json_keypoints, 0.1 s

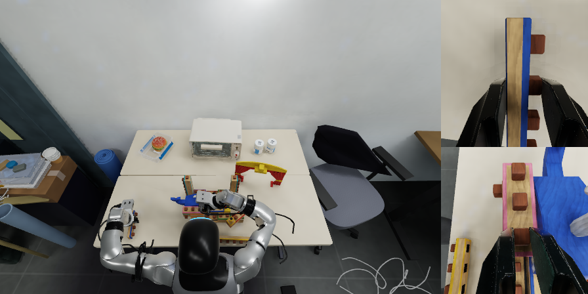R 254 34 143, 1 71 -70, 100 -2 0, 13. L 239 364 42, 25 5 -97, 10 -99 -2, 27. Camera -111 -44 1030, 63 -2 -78, -2 -100 1
{"right": {"points": [252.3, -51.3, 227.1, 237.5, 34.6, 142.9, 270.7, 33.8, 142.9]}, "left": {"points": [208.2, 358.4, 157.9, 241.1, 341.1, 41.4, 236.3, 387.5, 42.5]}}

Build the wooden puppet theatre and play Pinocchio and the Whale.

{"right": {"points": [250.3, -54.6, 212.7, 239.6, 25.9, 123.9, 259.5, 25.1, 123.0]}, "left": {"points": [204.5, 341.5, 185.6, 235.1, 330.6, 68.9, 239.0, 363.1, 71.5]}}
